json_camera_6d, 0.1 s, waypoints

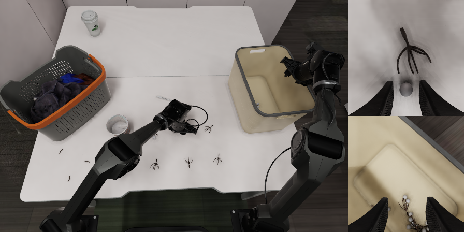R 460 -151 796, 13 1 99, 76 64 -11, 39. L 23 68 934, 5 40 92, 92 33 -19, 28. Camera 866, 3 -48 -88
{"right": {"position": [0.460, -0.151, 0.796], "rotation": [0.635, -0.769, -0.077, 0.761, 0.639, -0.109], "gripper": 0.039}, "left": {"position": [0.023, 0.068, 0.934], "rotation": [0.377, -0.857, 0.351, 0.925, 0.328, -0.193], "gripper": 0.028}}

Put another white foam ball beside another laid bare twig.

{"right": {"position": [0.460, -0.150, 0.795], "rotation": [0.638, -0.766, -0.081, 0.758, 0.643, -0.106], "gripper": 0.040}, "left": {"position": [0.020, 0.061, 0.917], "rotation": [0.385, -0.858, 0.340, 0.921, 0.334, -0.201], "gripper": 0.028}}
